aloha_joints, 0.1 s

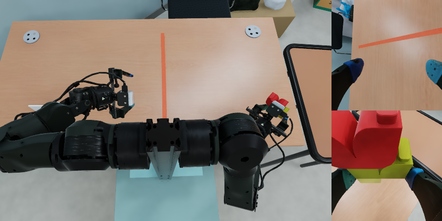R joints -28 12 25 91 23 -23 -2, 182 -432 140, 58 -73 -36, -73 -66 17, 64. L joints -6 -78 36 122 -4 -22 2, 248 110 232, 46 -64 -61, -78 3 -62, 91. Camera -99 -1 912, 37 -1 -93, -3 -100 0
[-0.105, -1.353, 0.632, 2.121, -0.069, -0.390, 0.036, 0.98, -0.497, 0.211, 0.432, 1.588, 0.408, -0.408, -0.027, 0.69]

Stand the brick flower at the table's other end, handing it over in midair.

[-0.105, -1.353, 0.632, 2.121, -0.069, -0.390, 0.036, 0.98, -0.442, 0.209, 0.499, 1.480, 0.491, -0.393, 0.003, 0.26]
